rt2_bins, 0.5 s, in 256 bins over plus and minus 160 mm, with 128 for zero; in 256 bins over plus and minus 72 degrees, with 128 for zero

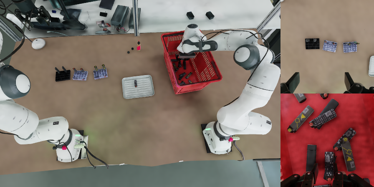R 604 -368 42, -15 3 -99, 4 100 2, 35. L 556 552 531, -1 -1 -100, 10 -99 1, 88. Camera -175 15 1166, 41 -1 -91, -5 -100 -1

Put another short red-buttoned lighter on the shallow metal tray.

0 128 128 129 128 128 128 152 128 128 128 128 128 128 0
